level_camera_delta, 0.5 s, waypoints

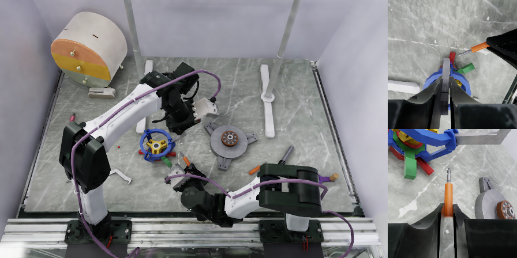R 16 886 372, -37 22 90, 69 -58 43, 11. L -14 787 459, 37 93 6, 15 1 -99, 9. Camera 954, 3 86 51, 100 -4 0

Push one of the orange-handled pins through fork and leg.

R500500500500500500489 L490509519498477501491
